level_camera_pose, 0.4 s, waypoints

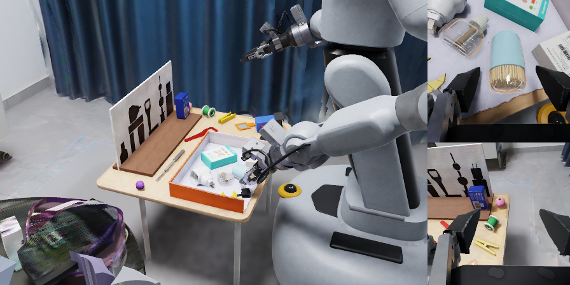R 100 545 1476, -87 46 18, 26 10 96, 73. L 91 730 1040, -39 70 60, 63 -27 73, 69. Camera 756, -1 51 86, 100 1 0
R525636619413546518526510596073 L523682510461570560563473573069

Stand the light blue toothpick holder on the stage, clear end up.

R525636619413546518525510596074 L523683510461570560563473573050
